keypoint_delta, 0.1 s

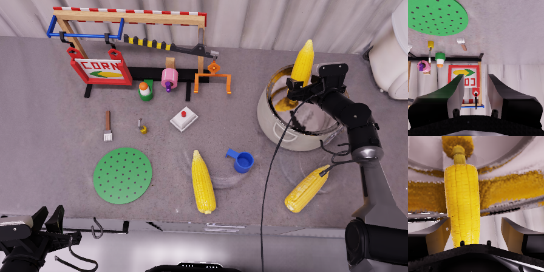R 295 616 447, -25 50 83, -97 -12 -22, 74. L -322 599 78, -7 57 82, -100 -1 -7, 28. Camera 772, 2 91 40, 100 -2 0

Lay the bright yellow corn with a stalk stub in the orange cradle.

R507492501509493504499489508 L500500500496500500505500500
